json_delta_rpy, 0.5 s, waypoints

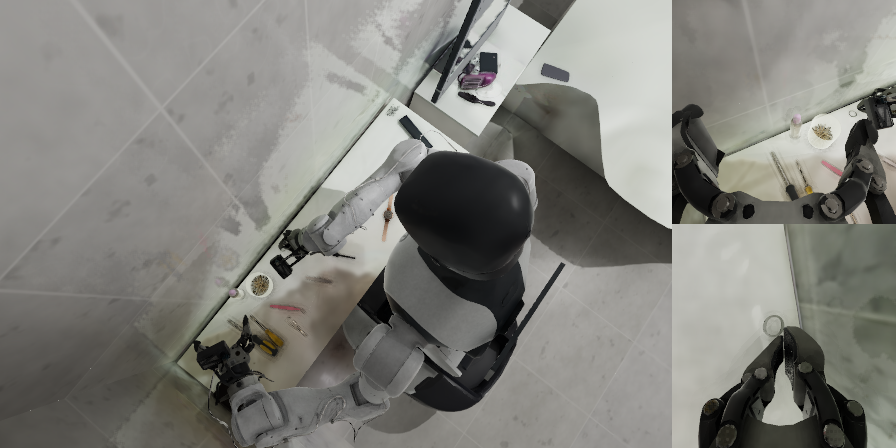R 416 166 36, 46 35 -82, 89 -16 43, 0. L 356 446 282, 89 -37 -28, -39 -92 -3, 120. Camera 144 247 1383, 13 -17 -98, -78 -62 0

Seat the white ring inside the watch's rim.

{"right": {"position": {"x": -1.7, "y": 1.4, "z": -5.2}, "rotation": {"roll": 0.0, "pitch": 0.3, "yaw": 0.1}}}
